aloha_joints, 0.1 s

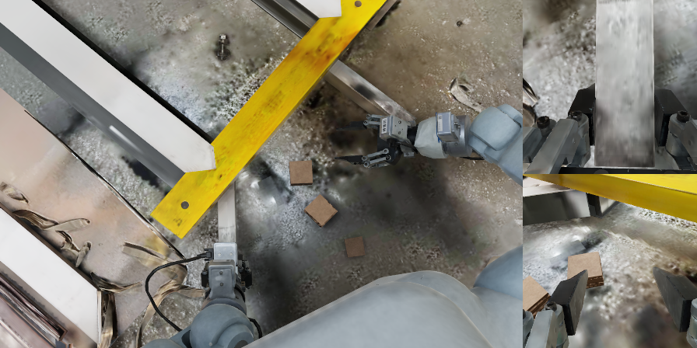R joints -68 40 -6 63 31 31 -42, 326 -254 92, 43 76 -48, 86 -51 -3, 58. L joints 51 -53 57 -100 -64 13 -51, 230 36 44, 43 -19 -88, -40 -92 0, 33. Camera 130 13 1331, 17 -8 -98, -44 -90 0
[0.884, -0.933, 0.996, -1.737, -1.118, 0.222, -0.896, 0.33, -1.194, 0.692, -0.101, 1.108, 0.545, 0.541, -0.738, 0.57]

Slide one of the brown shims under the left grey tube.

[0.884, -0.933, 0.996, -1.737, -1.118, 0.222, -0.896, 0.00, -1.136, 0.788, -0.079, 0.995, 0.487, 0.631, -0.853, 0.57]
